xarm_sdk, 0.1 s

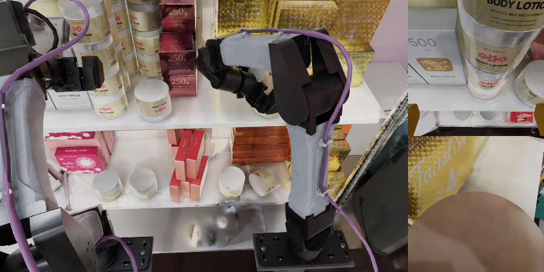R 365 -193 58, 33 -79 -51, -92 -39 0, 90. L 271 267 197, 82 0 -57, 1 -100 1, 93. Camera -245 8 567, 67 -2 -75, -4 -100 0
right.set_servo_cartesian([364.5, -192.6, 58.2, 179.7, -59.1, -66.9])
right.set_gripper_position(825)
left.set_servo_cartesian([270.9, 266.6, 197.5, 178.5, -55.0, 1.6])
left.set_gripper_position(850)

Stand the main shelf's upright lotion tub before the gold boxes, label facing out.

right.set_servo_cartesian([364.8, -193.3, 61.9, 180.4, -59.4, -67.6])
right.set_gripper_position(669)
left.set_servo_cartesian([270.9, 266.6, 197.6, 178.5, -55.0, 1.6])
